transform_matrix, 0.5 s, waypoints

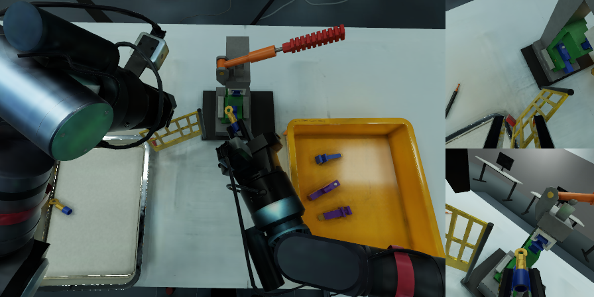R 313 -16 166, 92 37 -13, 39 -79 48, 15. L 346 139 203, 41 -18 -89, -40 -92 0, 31. Camera 139 14 612, 29 0 -96, 1 -100 1
right matrix: -0.076 0.386 0.919 0.313 0.491 -0.788 0.372 -0.016 0.868 0.480 -0.129 0.166; gripper: 0.015
left matrix: 0.818 -0.402 0.411 0.346 -0.360 -0.916 -0.180 0.139 0.448 -0.001 -0.894 0.203; gripper: 0.031

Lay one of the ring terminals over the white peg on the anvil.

right matrix: 0.195 0.083 0.977 0.321 0.091 -0.994 0.066 -0.012 0.977 0.076 -0.202 0.099; gripper: 0.000
left matrix: 0.817 -0.404 0.411 0.346 -0.361 -0.915 -0.180 0.139 0.449 -0.001 -0.894 0.203; gripper: 0.032
